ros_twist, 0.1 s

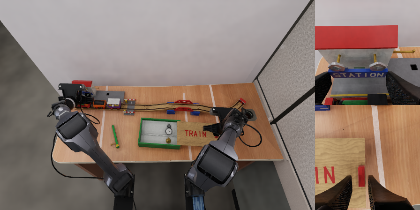R 203 -276 89, 17 -1 -99, -8 -100 0, 22. L 431 398 79, 77 -4 -64, -6 -100 0, 75. Camera -130 13 921, 50 -1 -86, -2 -100 0

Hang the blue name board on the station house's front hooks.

right_twist: {linear: {x: 0.000, y: 0.000, z: 0.000}, angular: {x: 0.00, y: 0.00, z: 0.00}}
right_gripper: {position: 0.022}
left_twist: {linear: {x: -0.003, y: -0.005, z: 0.000}, angular: {x: 0.00, y: 0.00, z: 0.00}}
left_gripper: {position: 0.071}
